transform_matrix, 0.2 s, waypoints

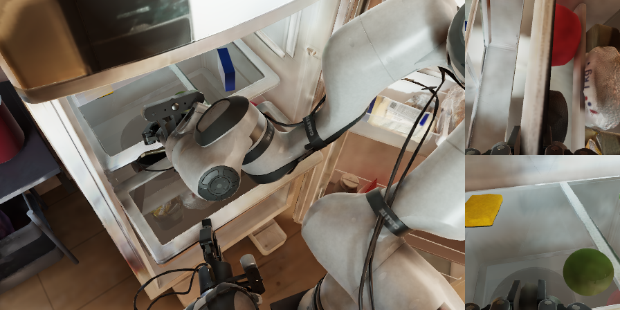R 507 -48 38, 86 10 -50, 10 -99 -4, 20. L 285 -74 -122, 96 -17 -22, -25 -13 -96, 24. Camera -104 8 808, 51 -18 -84, -34 -94 0
right matrix: 0.503 0.096 0.859 0.507 0.016 -0.995 0.102 -0.048 0.864 -0.037 -0.502 0.038; gripper: 0.020
left matrix: -0.135 -0.246 0.960 0.285 -0.976 -0.135 -0.172 -0.074 0.172 -0.960 -0.222 -0.122; gripper: 0.024

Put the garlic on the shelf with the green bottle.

right matrix: 0.505 0.236 0.830 0.522 0.113 -0.972 0.208 -0.030 0.856 -0.011 -0.517 0.028; gripper: 0.000
left matrix: -0.128 -0.248 0.960 0.285 -0.977 -0.134 -0.165 -0.074 0.170 -0.960 -0.225 -0.122; gripper: 0.000
